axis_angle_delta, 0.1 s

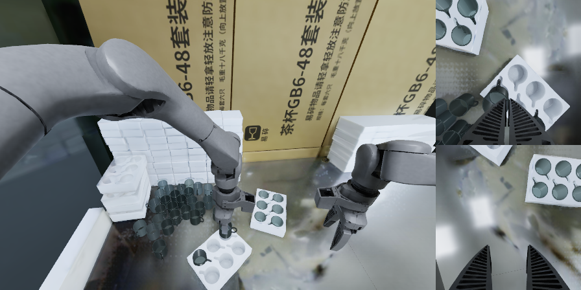R 389 -359 182, 1 0 -100, 98 -21 1, 74. L 440 2 123, 0 0 -100, -100 10 0, 5. Base. Camera 51 24 778, 84 1 -55, 1 -100 0

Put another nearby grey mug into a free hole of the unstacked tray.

right position: 0.0 0.0 0.0; rotation: -0.01 0.90 -0.44 0.1; gripper: 7.4
left position: 0.0 0.0 -0.5; gripper: 0.0
base: 0.0 0.0 0.0
